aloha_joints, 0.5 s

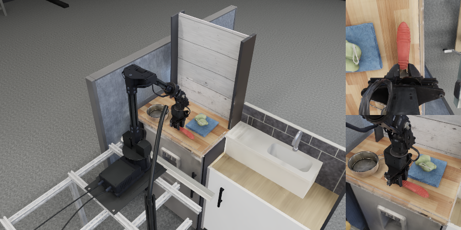R joints -1 3 43 5 45 -89, 236 -4 48, 1 0 -100, -99 13 -1, 20. Camera -513 -596 902, 59 49 -64, 64 -77 0
[-0.014, 0.051, 0.749, 0.087, 0.785, -1.546, 0.35]

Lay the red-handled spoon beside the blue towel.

[-0.022, 0.122, 0.777, 0.092, 0.694, -1.620, 0.00]
